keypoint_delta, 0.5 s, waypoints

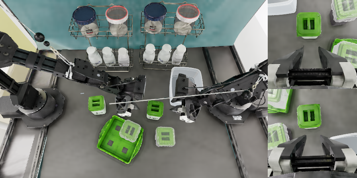R 156 574 216, -55 83 11, 20 0 98, 30. L 14 583 226, 59 80 -9, -17 2 -98, 33. Camera 701, -1 89 45, 100 1 0

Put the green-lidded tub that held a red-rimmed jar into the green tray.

R493514498509505498504505490 L511508503498502507495502499
